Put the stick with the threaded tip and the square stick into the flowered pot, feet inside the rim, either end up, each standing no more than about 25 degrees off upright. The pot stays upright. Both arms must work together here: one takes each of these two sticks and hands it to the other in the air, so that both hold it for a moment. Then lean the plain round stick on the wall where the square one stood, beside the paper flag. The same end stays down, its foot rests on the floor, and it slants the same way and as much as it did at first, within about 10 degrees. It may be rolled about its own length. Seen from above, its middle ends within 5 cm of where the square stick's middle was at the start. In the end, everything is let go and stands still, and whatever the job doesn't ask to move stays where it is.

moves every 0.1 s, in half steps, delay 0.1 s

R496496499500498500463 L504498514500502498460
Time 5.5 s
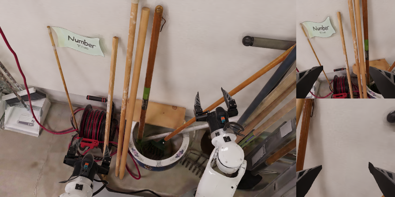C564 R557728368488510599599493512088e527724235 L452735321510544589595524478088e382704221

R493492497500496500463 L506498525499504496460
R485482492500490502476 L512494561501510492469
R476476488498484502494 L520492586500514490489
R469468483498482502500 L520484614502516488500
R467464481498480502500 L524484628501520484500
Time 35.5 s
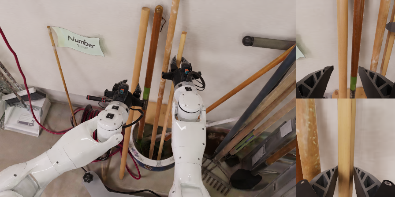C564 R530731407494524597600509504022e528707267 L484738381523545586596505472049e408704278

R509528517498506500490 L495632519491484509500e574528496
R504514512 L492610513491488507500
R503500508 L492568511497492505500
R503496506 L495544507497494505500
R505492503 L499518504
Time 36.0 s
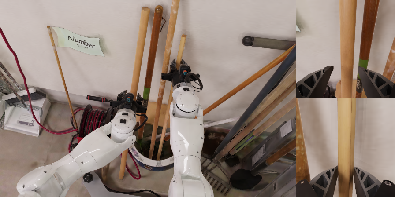C564 R530738410497525597600509501022e528702271 L482764386510550586598509483049e422708278

R505492503 L500504502
R505492503
R505494503
R502494502
hold
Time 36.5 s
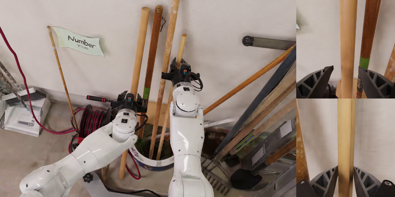C564 R531737410497525597600509501022e528702272 L482766386509551586598510484049e424708278

hold
hold
R502506500
R502510500
R500512500
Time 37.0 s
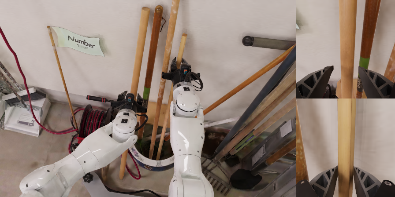C564 R531738410497525597600509501022e528702272 L482766386509551586598510483049e424708278

R498506500
R500506502
R500506502
R500508502
R500510500
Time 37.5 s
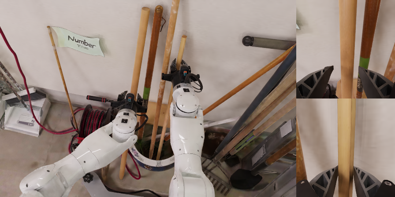C564 R531740411497525597600509501022e529701273 L482766386509551586598510483049e424708278

R500512498
R500500500
R500500500500500500490
hold
R500504498
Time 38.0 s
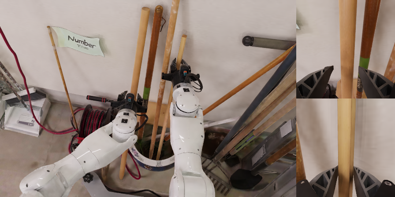C564 R531739411497524597600509501022e529700273 L482766386509551586598510483049e424708278

R500504498
R500504498
R500504500500500500523 L503506508
R500504500500500500523 L504510514
R500504498498500500519 L506516525
R500496502 L507522533
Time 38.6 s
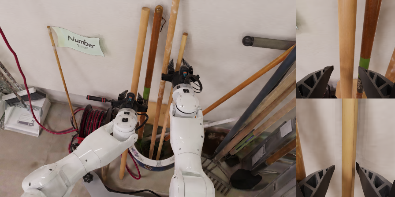C564 R531740411497524597600509501042e529701273 L483767388510551585598510483049e427708279

R500492490 L504522536
R501496478 L501522534
R502488451 L501518530
R501484429 L500516526
R501478417 L499512520
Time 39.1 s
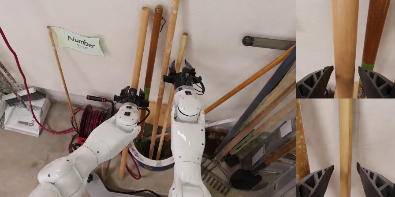C564 R532736405497524597600509500044e528708265 L485772396510551585598509483049e438703283

R501480417 L499510516
R501486439 L500506510
R500494460 L499502506
R499500480 L499502504
R499504492
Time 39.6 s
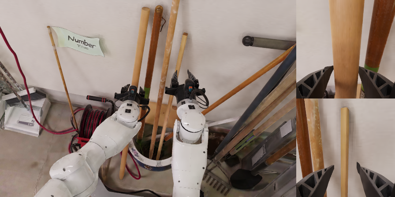C564 R533732391497524597600509500044e525718250 L484774399509551585598510483049e447699285

R497504496
R497504496
R495504497
R496506499
R498504498
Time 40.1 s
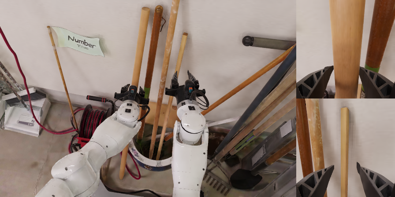C564 R533732390497524597600509501044e525718250 L484774399509551585598510484049e448698286

hold
hold
hold
L500500498500500498460
L500498498500500498460
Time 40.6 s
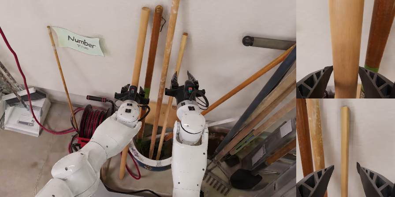C564 R533732390497524597600509501044e525719249 L485774399510551586598510483043e448699286

L495500497500500500464
L499500496500500500476
L499498494500500500476
L499496492500500500476
L497490494
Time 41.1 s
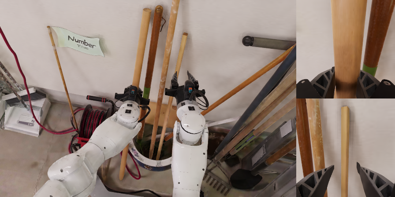C564 R533732390497524597600509501044e525719249 L485774398510551585598510483026e444700285

L497482496
L497462492504500497490
L496448485506500497490
L475438486505502495490
L460432488505502493490
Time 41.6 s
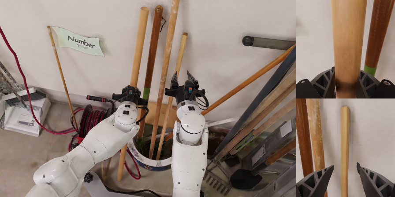C564 R533732390497524597600509501044e525719249 L482768395510550586598510483026e432704283

L432450505505502495490
L423472514
L412492522500502498490
L411500526
L424512530
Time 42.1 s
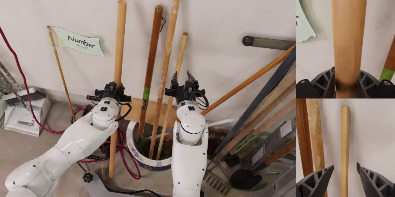C564 R533732390497524597600509501044e525719249 L465762397513549586598507481026e416704281

L434520533500500498490
L460526529
L477528524500500500490
L497518517
L496510511
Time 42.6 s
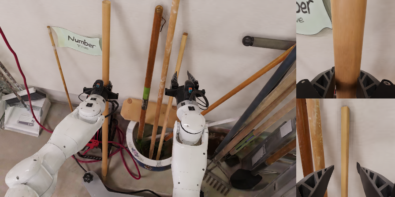C564 R533732390497524597600509501044e525719249 L453770403514550585598505481026e416702283

L497498509
L503494504
L503490504
L503490504
L505490503
L505490503
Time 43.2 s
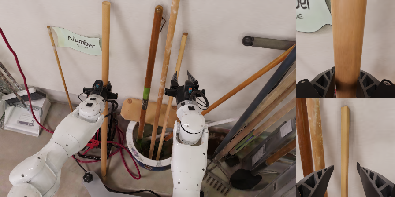C564 R533732390497524597600509501044e525719249 L453771404514550585598506481026e419702284

L502494502
L498496502
hold
hold
hold
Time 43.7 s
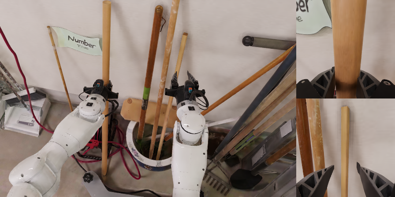C564 R533732390497524597600509501044e525719249 L453770404514550586598506481026e419702284

hold
L500504500
L500508500
L500510500
L504510499
L504508499
L504510497
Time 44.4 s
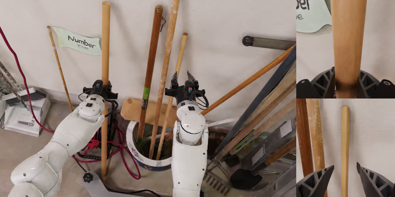C564 R533732390497524597600509501044e525719249 L452772404514550586598506481026e420702284

L504510499
L504512499
L504514497
L503516495
L501518494
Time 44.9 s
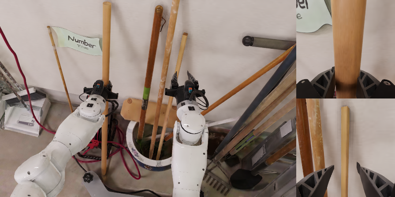C564 R533732390497524597600509501044e525719249 L453773405514549586598506481025e422701285

L501520492
L500500500500500500490
L500500500
hold
hold
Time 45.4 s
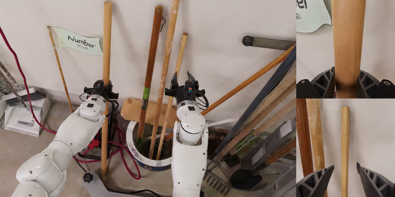C564 R533732390497524597600509501044e525719249 L453773406514548586598506481026e424701285

hold
L502502500500500500532
L502502500500500500532
L502502498500500500526
L499506496498500500507
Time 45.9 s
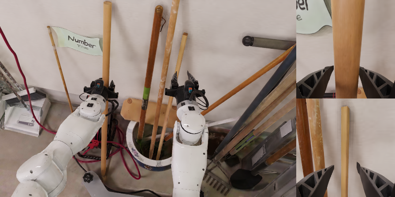C564 R533732390497524597600509501044e525719249 L453772406514548587598506481052e424701286

L499506496
L498504498
hold
hold
hold
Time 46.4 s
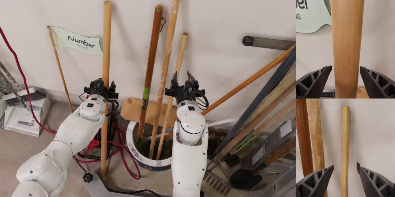C564 R533732390497524597600509501044e525719249 L453773406514548587598506481055e422701285

L498494488
L497488478
L493474453
L491460433
L495458430
L500462437
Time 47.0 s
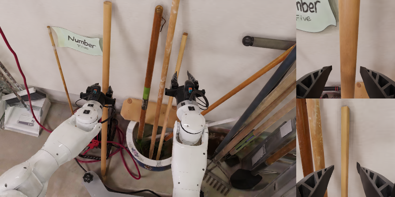C564 R533732390497524597600509501044e525719249 L450768395513549586598507482055e408704278

L501472457
L498482474
L498488490
L498494498
L496496503
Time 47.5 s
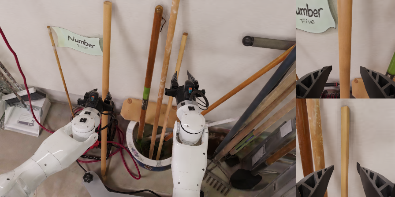C564 R533732390497524597600509501044e525719249 L451763387514549586598506480055e399704272

L496498503
L496498503
hold
hold
hold
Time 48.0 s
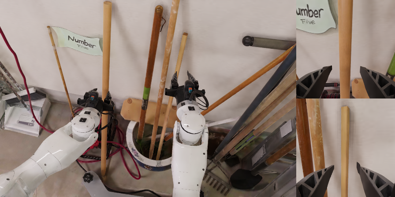C564 R533732390497524597600509501044e525719249 L451763387514548586598506481055e399704272

hold
hold
hold
hold
hold
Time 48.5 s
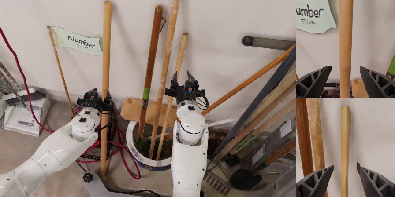C564 R533732390497524597600509501044e525719249 L450763387514548586598506481055e399704272

hold
hold
hold
hold
hold
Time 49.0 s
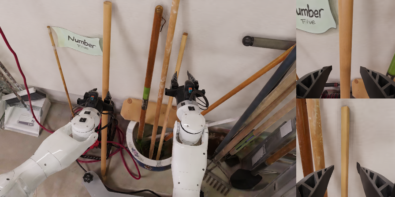C564 R533732390497524597600509501044e525719249 L450763387514548586598506481055e399704272

done
